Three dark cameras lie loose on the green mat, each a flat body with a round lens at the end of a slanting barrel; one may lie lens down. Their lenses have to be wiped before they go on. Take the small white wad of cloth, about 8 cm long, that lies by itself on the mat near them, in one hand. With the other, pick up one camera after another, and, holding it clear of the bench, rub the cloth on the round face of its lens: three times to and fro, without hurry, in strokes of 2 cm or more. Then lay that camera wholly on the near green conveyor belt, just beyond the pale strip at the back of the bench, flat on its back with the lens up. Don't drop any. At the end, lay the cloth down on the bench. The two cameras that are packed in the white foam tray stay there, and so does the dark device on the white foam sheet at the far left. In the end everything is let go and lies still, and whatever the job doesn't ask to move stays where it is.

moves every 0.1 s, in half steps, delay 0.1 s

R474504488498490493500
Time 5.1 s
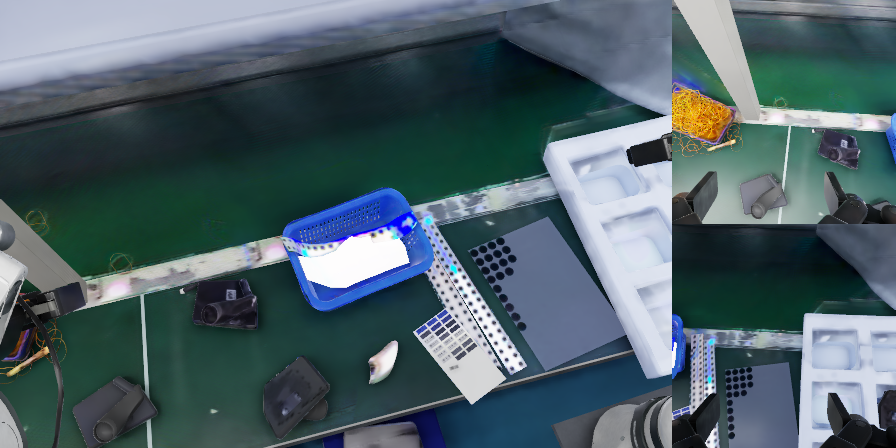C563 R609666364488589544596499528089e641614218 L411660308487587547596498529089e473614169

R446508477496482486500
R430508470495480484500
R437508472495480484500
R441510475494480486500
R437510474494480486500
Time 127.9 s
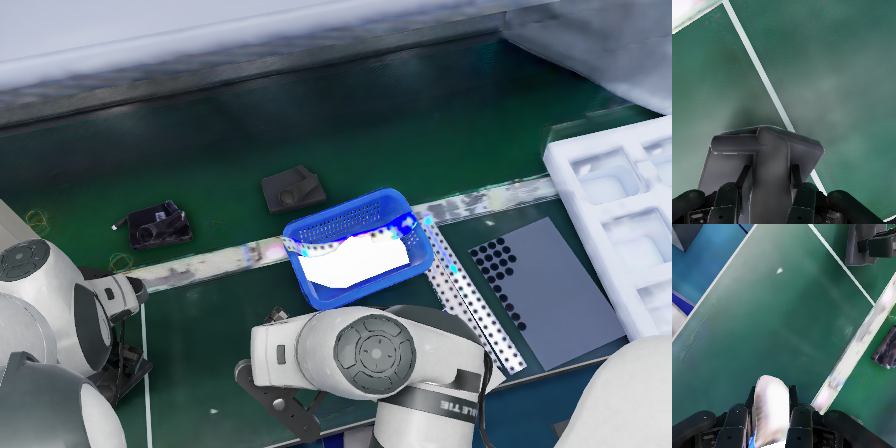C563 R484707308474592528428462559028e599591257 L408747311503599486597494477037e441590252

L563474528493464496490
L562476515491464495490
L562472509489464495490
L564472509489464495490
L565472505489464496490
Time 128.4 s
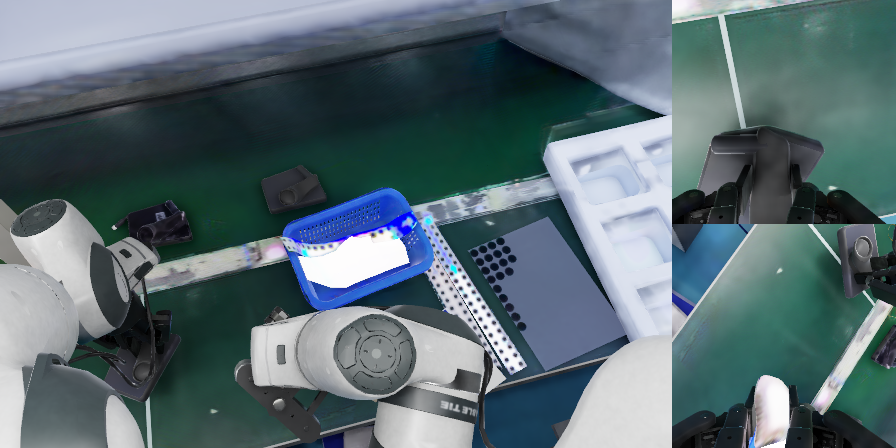C563 R484707308474592528428462559028e599591257 L422741317513597481599489512037e444590252

L566474502488464498490
L565472499488464498490
L563472498486466498490
R482492482 L564472497486466498490
R465482464501502502490 L565472499486466498490
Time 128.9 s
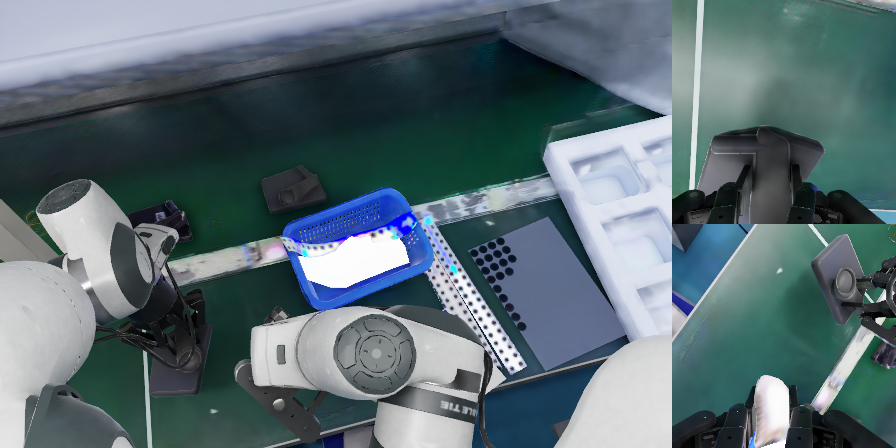C563 R483707307473592528428462558028e598591256 L439735317522594476589491545037e445589248

R471486470 L540484498492480498490
R473498492 L532486497492484500490
R468504501 L535484496489478501490
R459500498501500502490 L545480497490480499490
R478500495 L525488499494488498490
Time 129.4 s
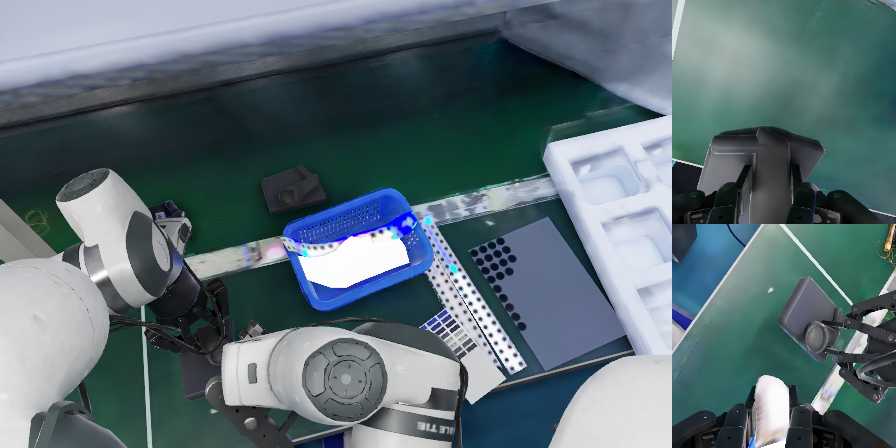C563 R475705302472592528429460559028e595593255 L451730316528592472577495563037e446588247

R486510504 L516492496494490498490
R485512514 L518490497494488500490
R484510518 L523490499494490500490
R486508510 L519490500496492501490
R488508505 L515492498496492499490
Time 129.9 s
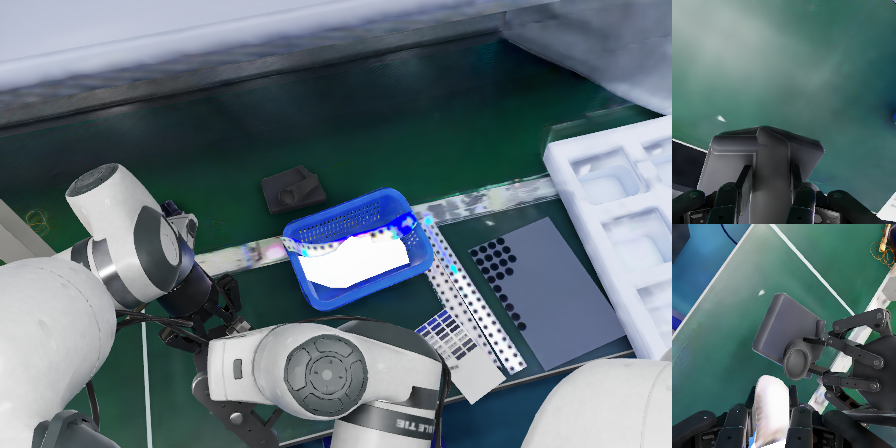C563 R471707304472592529430460559028e590595254 L456728316531591471571498570037e446588246

R488510511 L515490498496492499490
R488510511 L518490497496492499490
R489508509 L515492498496494501490
R493506504 L509494499
R496504501 L504496499
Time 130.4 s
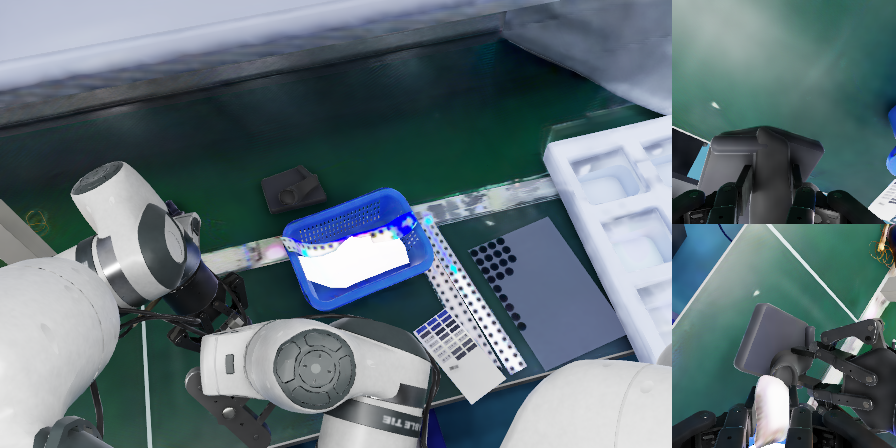C563 R469708306472591529430460559028e587596254 L459727315533590470567500575037e446588245

hold
hold
hold
hold
hold
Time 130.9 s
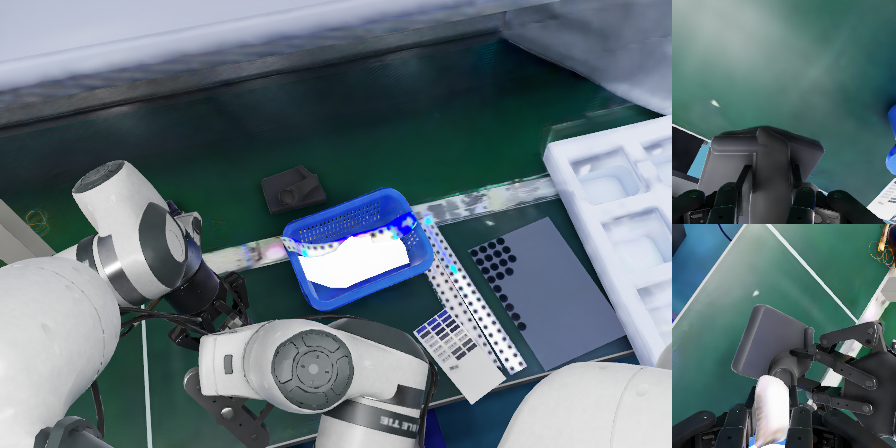C563 R469709306472591529430460559028e587597254 L459727315533590470566501575037e446588245

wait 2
R503502505
R503506511498502499490
R503506509
R501506509
R502506507
R501506509498500501490
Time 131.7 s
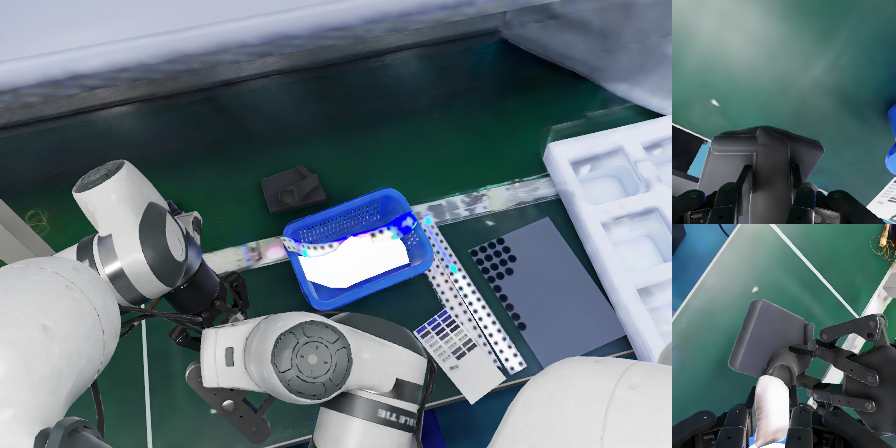C563 R469710308473592528430461560028e586597254 L459727315533589470566501575037e446588245

R502508507
R499508502
R499508502
R499508504
R497508503
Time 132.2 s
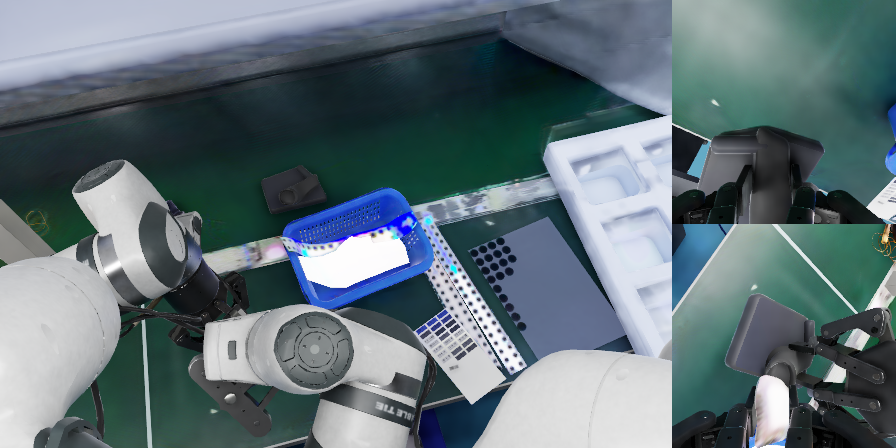C563 R469712310472592527430461560028e584597255 L459727315533590470566501575037e446588245

R496508501
R496508501
R497508503
R499510504
R500500500
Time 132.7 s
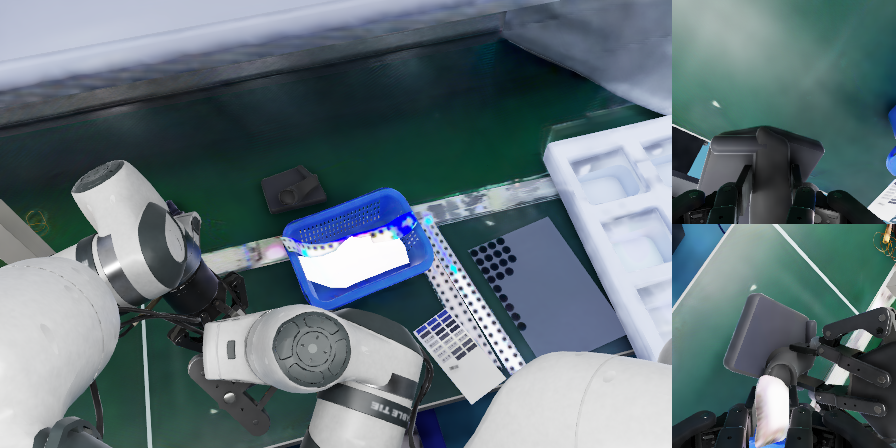C563 R469713310472592527430461560028e583598255 L459727316532590470566501575037e446588245

R500500500 L504498499
R502498501 L504498499
R502498501
R504496499
R504496499
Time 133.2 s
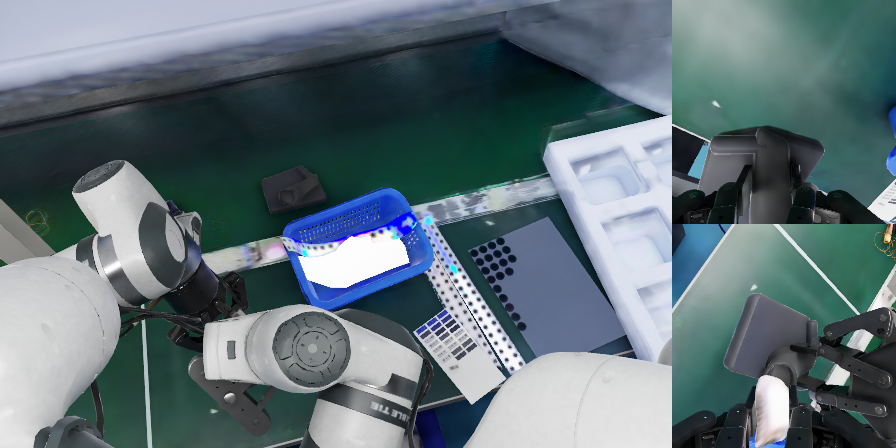C563 R469714310472592527430461560028e583598255 L459727315533590470566501575037e446588245

R504496499
hold
R497498495
R493500489
R485500481
